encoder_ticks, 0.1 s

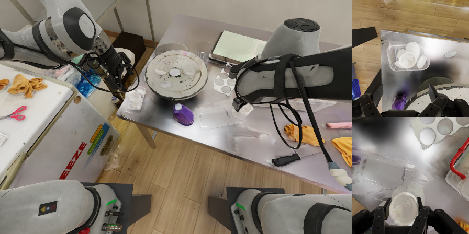R joints 3 -14 2 -158 0 143 -24, 382 -273 124, 0 -1 -100, 47 -88 1, 54. L joints 13 -1 -18 -137 -23 131 -69, 473 211 158, -5 -27 -96, 98 -18 0, 89. Camera 52 -16 688, 44 3 -90, 3 -100 -2
2079,1884,2073,251,2053,3674,1777,54,2201,2035,1843,489,1786,3544,1268,89

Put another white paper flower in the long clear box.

2088,1906,2083,259,2064,3685,1785,13,2201,2035,1843,489,1786,3544,1268,90
